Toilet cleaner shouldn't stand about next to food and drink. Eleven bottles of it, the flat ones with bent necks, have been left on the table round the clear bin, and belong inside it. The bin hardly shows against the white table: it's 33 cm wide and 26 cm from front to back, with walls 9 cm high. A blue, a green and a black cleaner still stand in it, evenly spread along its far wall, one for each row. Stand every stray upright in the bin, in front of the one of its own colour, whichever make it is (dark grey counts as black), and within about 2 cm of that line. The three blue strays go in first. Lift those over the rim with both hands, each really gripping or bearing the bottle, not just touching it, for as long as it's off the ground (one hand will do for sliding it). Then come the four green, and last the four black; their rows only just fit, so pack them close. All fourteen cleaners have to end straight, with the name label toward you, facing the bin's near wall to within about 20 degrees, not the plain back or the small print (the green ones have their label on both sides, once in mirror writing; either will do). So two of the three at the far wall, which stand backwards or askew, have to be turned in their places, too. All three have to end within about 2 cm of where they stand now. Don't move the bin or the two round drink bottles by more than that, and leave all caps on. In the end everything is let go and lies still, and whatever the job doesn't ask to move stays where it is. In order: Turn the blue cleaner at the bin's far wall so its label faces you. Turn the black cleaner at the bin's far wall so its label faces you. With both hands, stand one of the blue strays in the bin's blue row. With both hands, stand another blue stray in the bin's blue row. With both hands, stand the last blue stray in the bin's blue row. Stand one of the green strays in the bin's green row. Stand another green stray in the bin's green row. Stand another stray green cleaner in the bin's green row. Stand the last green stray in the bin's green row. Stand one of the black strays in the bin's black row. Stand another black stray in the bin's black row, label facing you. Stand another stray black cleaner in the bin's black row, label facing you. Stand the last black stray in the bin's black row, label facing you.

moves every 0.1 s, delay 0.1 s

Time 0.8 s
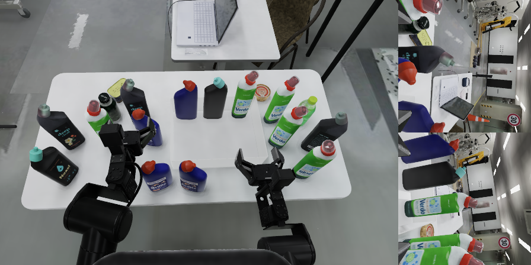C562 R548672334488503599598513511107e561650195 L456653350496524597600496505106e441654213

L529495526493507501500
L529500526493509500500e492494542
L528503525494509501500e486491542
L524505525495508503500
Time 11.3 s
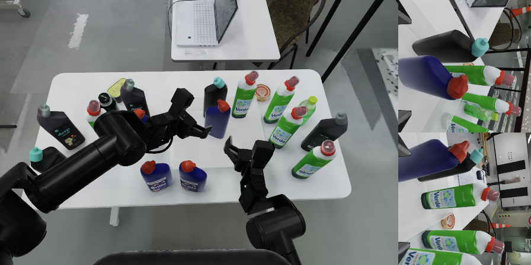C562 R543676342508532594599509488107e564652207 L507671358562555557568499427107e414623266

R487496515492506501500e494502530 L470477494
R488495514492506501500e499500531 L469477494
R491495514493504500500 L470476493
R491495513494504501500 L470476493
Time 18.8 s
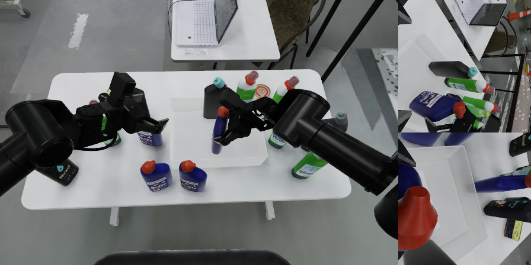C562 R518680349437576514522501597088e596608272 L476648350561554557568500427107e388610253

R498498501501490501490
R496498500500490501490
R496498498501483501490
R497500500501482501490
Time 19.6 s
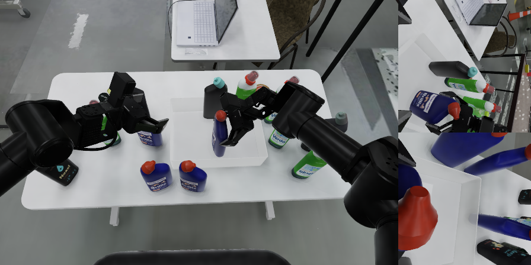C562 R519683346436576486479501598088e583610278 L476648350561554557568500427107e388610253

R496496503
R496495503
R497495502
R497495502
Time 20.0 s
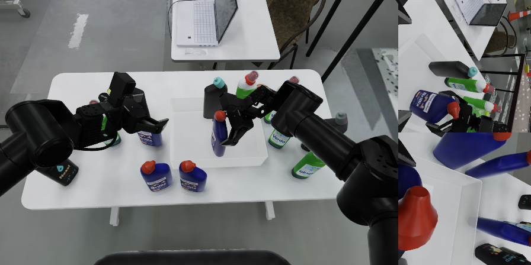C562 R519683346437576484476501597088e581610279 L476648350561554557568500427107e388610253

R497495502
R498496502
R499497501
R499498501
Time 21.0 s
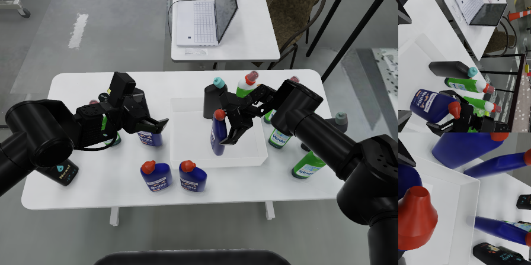C562 R518682347436575484476500597088e580610279 L476648350561554557568500427107e388610253

R499508499
R500509498
R500510499
R500511498
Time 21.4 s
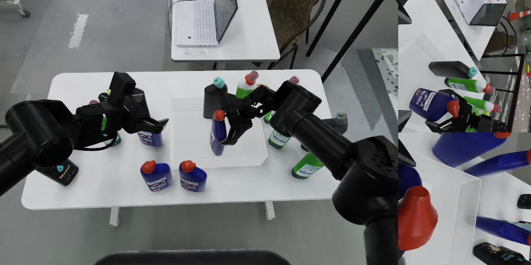C562 R518684347436575485476499597088e579610279 L476648350561554557568500427107e388610253

R499508497
R500505498
R501503499
R501503498500500500520
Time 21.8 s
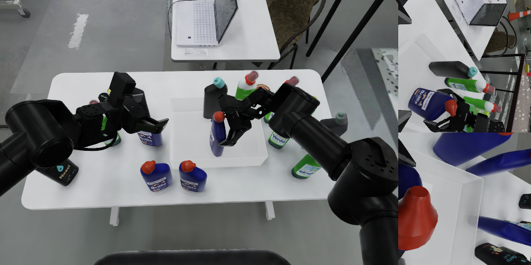C562 R518685347436575485476500597088e577611279 L476648350561554557568500427107e388610253

R500503498500500500520
R500503498500500500517
R502504498499500499506
R502504498
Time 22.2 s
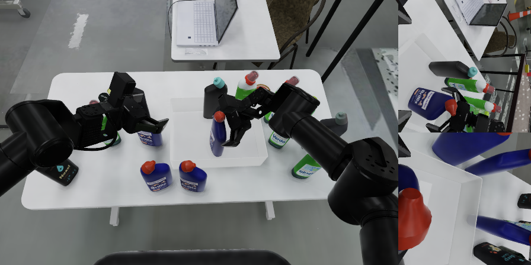C562 R517685347436575485476499597106e577611279 L476648350561554557568500427107e388610253

R501503498
R501503498
R501502499
hold
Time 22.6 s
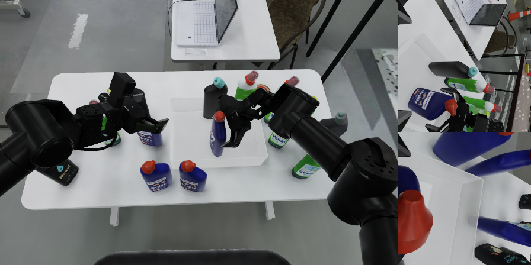C562 R518686347436575484476500597106e577612279 L476648350561554557568500427107e388610253

hold
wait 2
R509489502 L510504499500505500500
R518478504 L520509499500510500500
R520476507 L528513499500513500500
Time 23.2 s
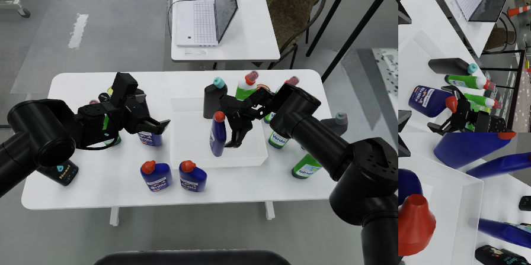C562 R520684346436575483475501597106e579611279 L479649349564554554564500423107e390611254

R516479507 L531514500500514500500
R509486505 L523510500500510500500
R509483505501501500491 L524510500500510500500
R511478505501501500491 L529512500500514500500
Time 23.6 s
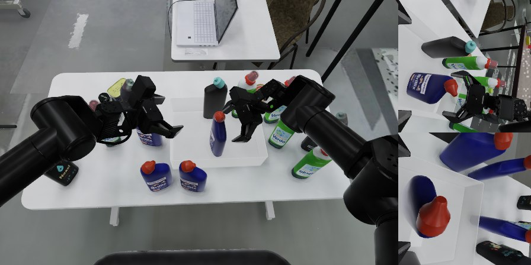C562 R525678348437576484476501597105e584607279 L490654349573554541550500413107e396613260

R510479505501501501493 L525510500500511500500
R511477505 L524510501500511501500
R512473504 L529513500500514500500
R510475506 L525511500500511500500
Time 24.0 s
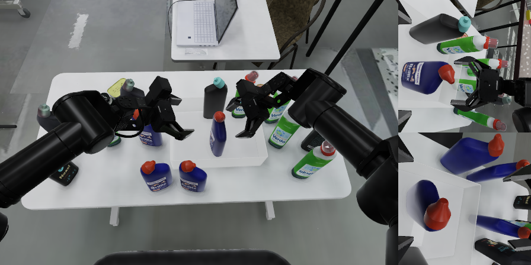C562 R529670348436575484476501597097e588604278 L501658348580554527532500405107e404614266

R505486505 L520510501500509501500
R501495502 L519508502501509500500
R500497502 L519508501501508500500e522505508
R500497502 L514508501500506501500
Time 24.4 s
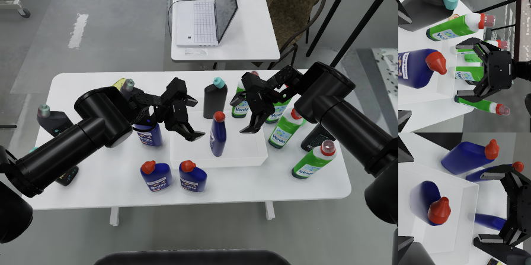C562 R531666349436575484476500597097e590602278 L510662348583554515518500402107e413615271

R500497502 L509504501500504500500
R499497501 L507503501500503500500
R500497501 L506503501500503500500
R500498501 L507503500500504500500
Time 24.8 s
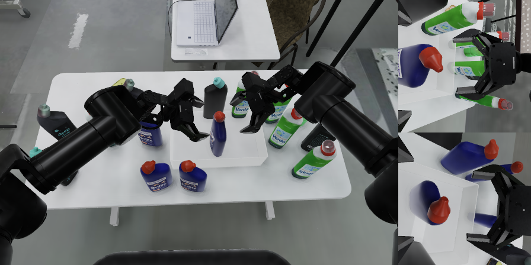C562 R531666349436575485476500597097e590602278 L515664348583554510511500401107e418616273

L506503501500503500500
L506503501500503500500
L506503501500503500500
L504503501
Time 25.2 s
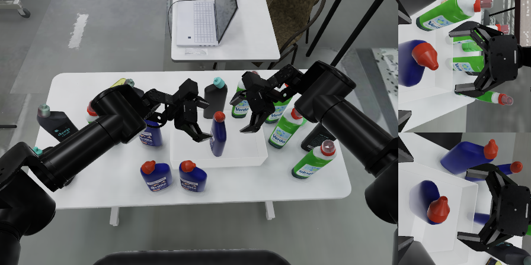C562 R531665350436575485476500597097e590602278 L518665348584554505506499400107e422616275

L502501501
hold
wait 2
L494508501501501504500
L491513501500502506500
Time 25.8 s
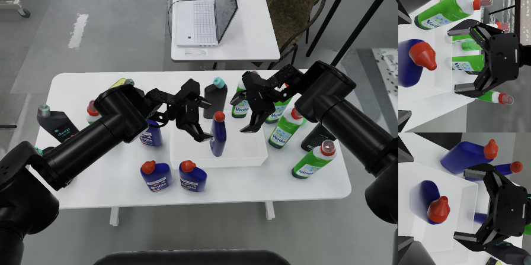C562 R531665350436575485477500597097e590602278 L518666348584555504505500400107e423616275

L491513501500501506500
L495507502500500504500
L496506501500500503500
L495506501500500503500
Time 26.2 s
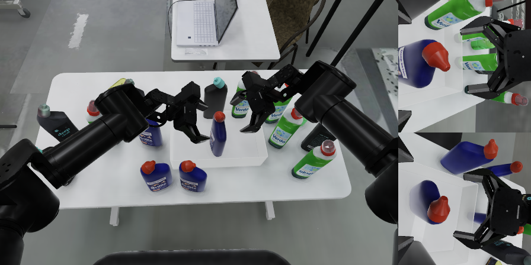C562 R531665350436575485477500597097e590602278 L515670348580560503504500400107e424615276

L494508500500501503500
L495507501500501503500
L495506501500500503500
L496506500500500503500
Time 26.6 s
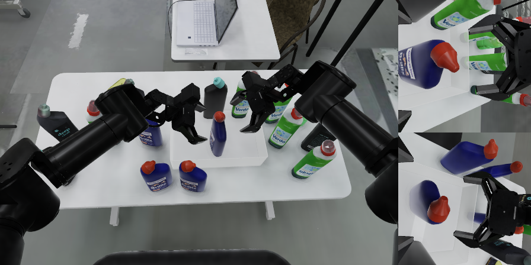C562 R531665350436575485477500597097e590602278 L513673348577564503503500400107e424615276

L496505500
L498502500
hold
hold
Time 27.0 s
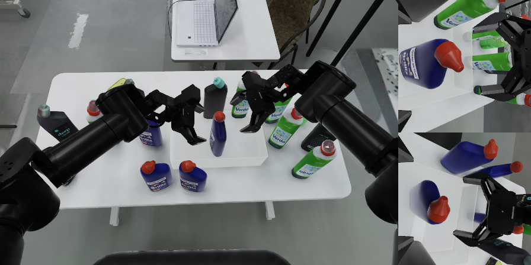C562 R531665350436575485477500597097e590602278 L513674348576565502503500400107e425615276

hold
L508508501
L517516501500501501500
L527522499
L528525498
L523521498
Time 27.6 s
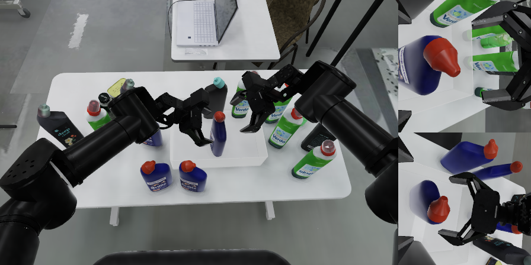C562 R531665350436575485477500597097e590602278 L520680349575566502502501400107e433616277

L518517498
L509509499499500500460
L503504499499500500460
L500501500500500500460
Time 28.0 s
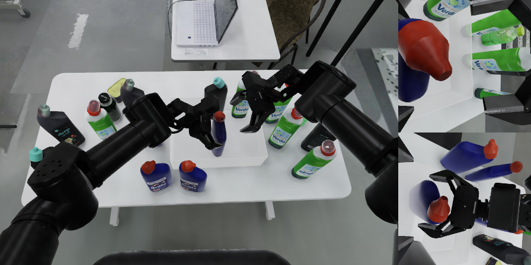C562 R531665350436575485477500597097e590602278 L526686349575566501502500400093e442618278

L500501500500500500460
L500501500500500500460
L500501500500500500460
L499493500500499500490
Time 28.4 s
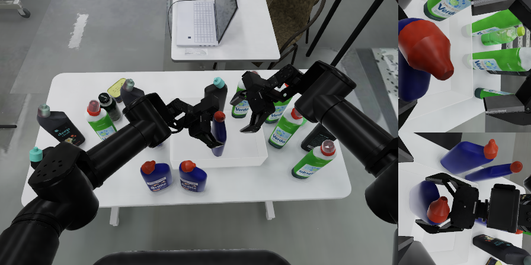C562 R531665350436575485477500597097e590602278 L526686349575566501502500400086e442618278

L499485501
L497485504500495499490
L498486509501492498490
L495490511501488498490
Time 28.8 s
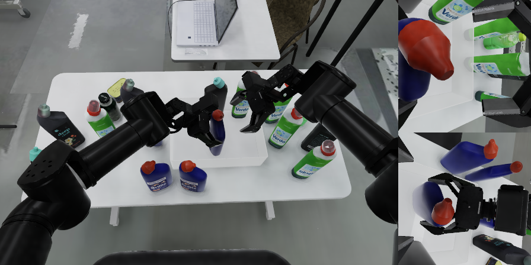C562 R531665350436575485477500597097e590602278 L524684350574567505508499400086e438618277

L491493514501484498490
L490493515500482498490
L490493515500481498490
L490492515501481498490
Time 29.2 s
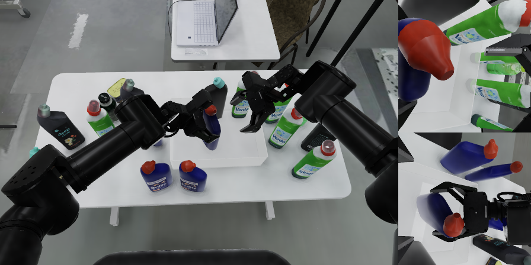C562 R531665350436575485477500597097e590602278 L518684355570567524532500405086e432620275

L490492515501482497490
L489493515500482497490
L488493516500481498490
L489492516501481498490
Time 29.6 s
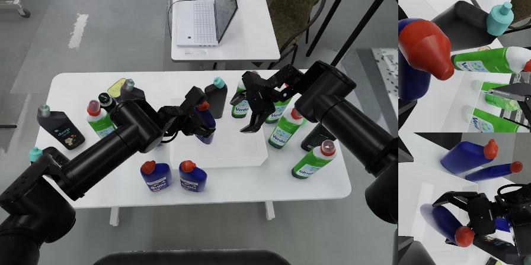C562 R531665350436575485477500597097e590602278 L512684362561567543557500418086e429623272

L490492516501481498490
L491492515500481497490
L491492515501481497490
L490492516501481498490
